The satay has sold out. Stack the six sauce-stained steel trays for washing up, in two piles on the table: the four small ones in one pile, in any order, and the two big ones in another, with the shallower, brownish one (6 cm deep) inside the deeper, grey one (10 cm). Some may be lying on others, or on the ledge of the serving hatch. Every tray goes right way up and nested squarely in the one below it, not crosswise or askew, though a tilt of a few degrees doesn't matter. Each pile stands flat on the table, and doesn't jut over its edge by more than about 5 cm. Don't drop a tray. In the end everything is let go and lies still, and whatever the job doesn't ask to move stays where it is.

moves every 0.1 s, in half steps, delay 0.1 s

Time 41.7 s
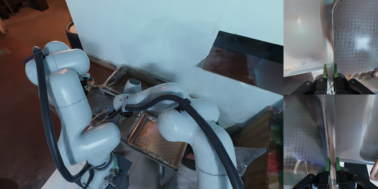C552 R471741379472595484587518454013e544610311 L392740421503595468587482454013e424598360

R599466436 L600468433
R601470435 L600474433
R601472435 L603476434
R597474437 L597476437
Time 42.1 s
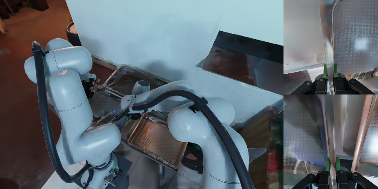C552 R484738373471594484587518454013e550602307 L405738415503594467587481454013e430592356

R600474438 L600476438
R600476438 L600478438
R594476439 L597478440
R596478438502500496490 L597480440
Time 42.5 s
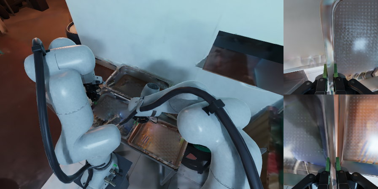C552 R496737366471594484587518454013e556596302 L417737408503594467587481454013e434588352

R597478437 L598482439
R592480440 L595482441
R594480439 L595482441
R597480440 L595482441
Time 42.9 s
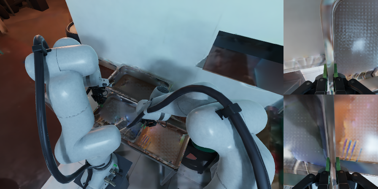C552 R509737360472594484587518454013e561591298 L430737402503594467587481454013e438584348

R591480441 L592484443
R592482440 L593484442504500500490
R595482441 L594486443
R589482442 L591486445
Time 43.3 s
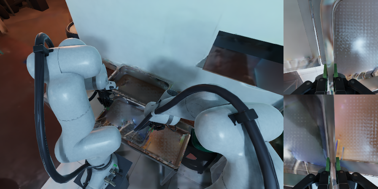C552 R523737353472594484587518454013e565586292 L444737394504594466587480455013e443581344

R591484441 L591486445
R592484440 L593488444
R587484443 L589488446
R589486442 L591488445
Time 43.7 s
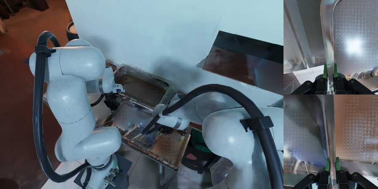C552 R536737347471594484587518454013e568583287 L457737388504594466587480455013e447580341

R591486441 L591490445
R587486443 L587490447
R589488442 L589492446
R592490443 L592492447
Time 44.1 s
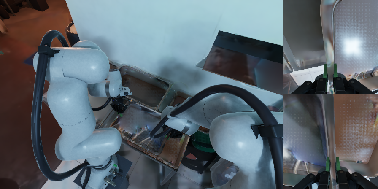C552 R546737341471594484587518454013e571581284 L467737383505594466587480455013e451579339

R585490444 L588494449
R585492444 L587496450
R577494446 L579498453
R569494452 L570498458
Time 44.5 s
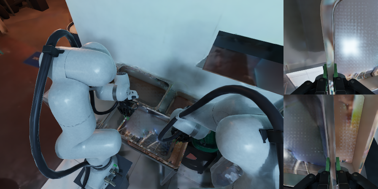C552 R560738335471595484587518454013e573580281 L481738376504594466587480455013e455578338

R558494456 L560498464
R540492466 L543496474
R534492470 L536498478
R530494473 L533500480
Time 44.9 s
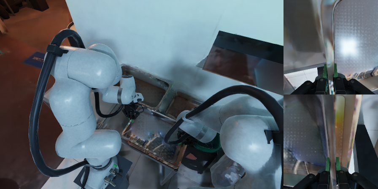C552 R566739332471595484587519454013e575579279 L487739372504594467587480455013e457578337

R528494474 L531502481
R527496472 L532504483
R527496472 L532506483
R526496473 L530506484
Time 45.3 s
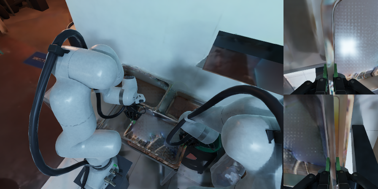C552 R568739330471595485587519454013e576579279 L489739371504594467587481455013e458578337

R527498475 L530508484
R523496477 L527506486
R520496479 L522504487
R515494482 L517504490
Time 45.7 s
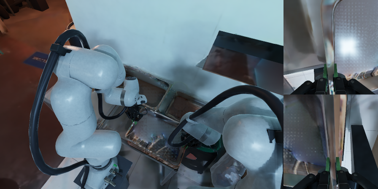C552 R570740329471595485587519454013e576579279 L491740370504594467587481455013e458579338

R511494484 L515502491
R511494484 L514502492
R511494484 L514502492
R510492485 L512502493
